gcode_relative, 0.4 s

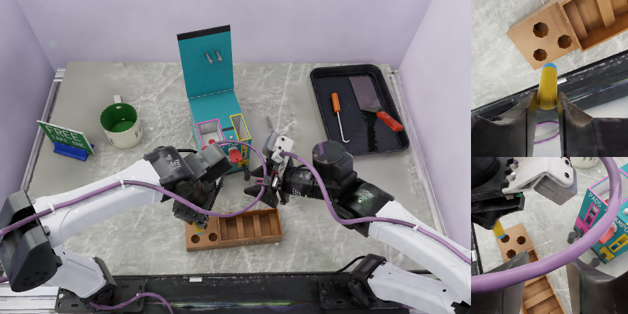R 197 -41 226, 33 89 -30, 94 -34 2, 42. L 142 81 145, 16 -18 -97, -35 -93 11, 19. Camera -174 22 975, 50 -3 -87, -2 -100 3

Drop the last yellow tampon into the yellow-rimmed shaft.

T1 G91 G1 X0.7 Y0.1 Z-0.9 A0.2 B0.2 C-0.1 S42.4
T2 G91 G1 X46.3 Y-19.4 Z55.2 A-18.5 B22.2 C18.7 S0.0
